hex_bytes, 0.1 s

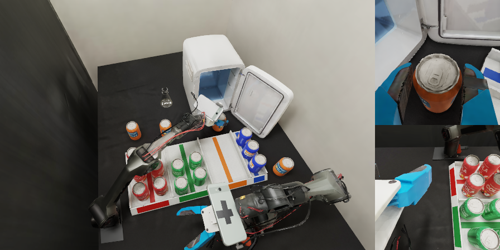R 2 704 59, -81 57 -15, -19 -2 98, 88. L 208 875 642, 58 60 55, 69 1 -73, 55. Camera 971, 1 83 56, 100 -2 0

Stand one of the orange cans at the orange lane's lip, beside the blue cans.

80080080080080080005F8008177E3800800800B19
